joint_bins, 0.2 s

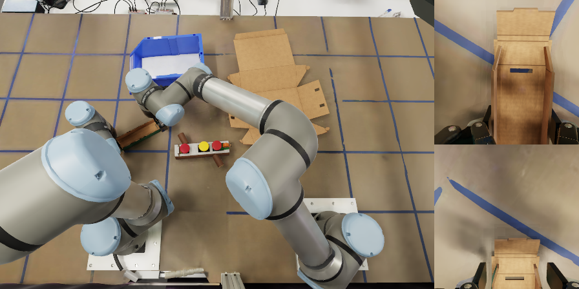R joints 136 -42 68 -117 -90 105, 430 280 29, -1 0 -100, -85 -52 0, 66. L joints -55 -90 -147 -32 90 -87, 333 445 12, 0 0 -100, 85 53 0, 56. Camera 28 52 959, 31 -1 -95, 0 -100 1

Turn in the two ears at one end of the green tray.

128 128 128 128 128 128 76 128 128 128 128 128 128 163
